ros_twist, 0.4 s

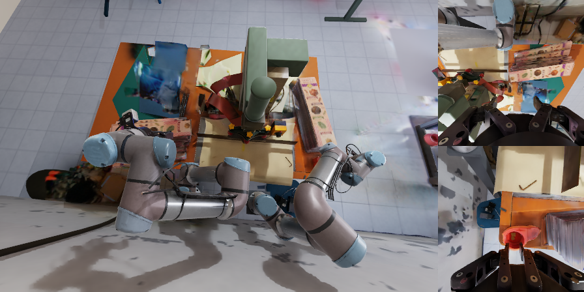R 255 -681 138, 0 0 -100, 100 8 0, 26. L 265 289 572, 50 -1 -87, 1 100 0, 87. Camera 46 -2 1182, 28 6 -96, 9 -100 -3

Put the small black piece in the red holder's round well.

right_twist: {linear: {x: -0.023, y: 0.083, z: -0.061}, angular: {x: 0.01, y: -0.01, z: 0.81}}
right_gripper: {position: 0.026}
left_twist: {linear: {x: 0.000, y: 0.000, z: 0.000}, angular: {x: 0.00, y: 0.00, z: 0.00}}
left_gripper: {position: 0.087}
